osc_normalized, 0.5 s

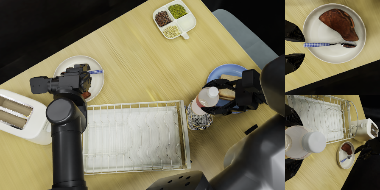R 196 -47 239, 50 58 -64, 76 -64 1, 60. L 522 223 154, 40 -30 -87, 77 -41 50, 25. Camera 107 256 1056, 25 -17 -95, -56 -83 0

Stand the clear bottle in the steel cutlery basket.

[-0.033, 0.000, -0.360, 0.001, 0.001, -0.002, 0.62, 0.000, 0.000, 0.000, 0.000, 0.000, 0.000, 0.50]
